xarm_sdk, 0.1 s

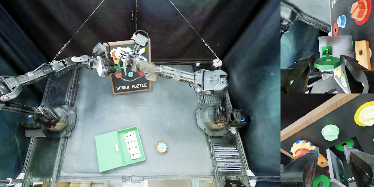R 269 37 302, 78 20 -60, -13 -88 -46, 40. L 217 93 247, 15 -89 -44, 88 32 -35, 40. Camera -286 -20 962, 44 -1 -90, -1 -100 0
right.set_servo_cartesian([269.5, 36.9, 302.1, -142.5, -40.9, -35.3])
right.set_gripper_position(581)
left.set_servo_cartesian([217.4, 93.4, 247.3, -141.3, 56.0, 143.6])
left.set_gripper_position(571)

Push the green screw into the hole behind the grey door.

right.set_servo_cartesian([279.0, 34.7, 302.8, -142.3, -42.5, -35.0])
right.set_gripper_position(585)
left.set_servo_cartesian([225.9, 102.9, 241.8, -132.5, 57.4, 147.3])
left.set_gripper_position(0)
